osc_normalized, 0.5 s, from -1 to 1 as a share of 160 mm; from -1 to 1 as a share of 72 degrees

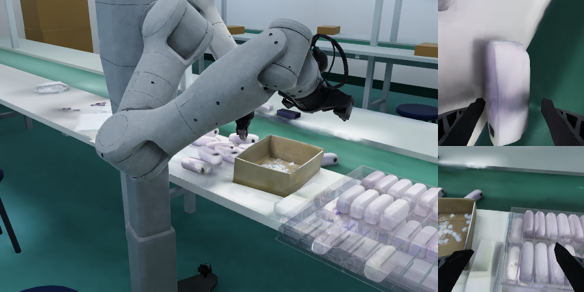R 252 -403 287, 74 30 -60, 38 -92 1, 82. L 409 156 39, 32 35 -88, 59 66 47, 59. Camera -390 -1051 557, 46 81 -36, 87 -50 0

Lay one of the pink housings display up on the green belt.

[0.000, 0.000, 0.000, 0.000, 0.000, 0.000, -1.00, 0.017, 0.017, -0.051, 0.002, -0.002, 0.002, 0.31]
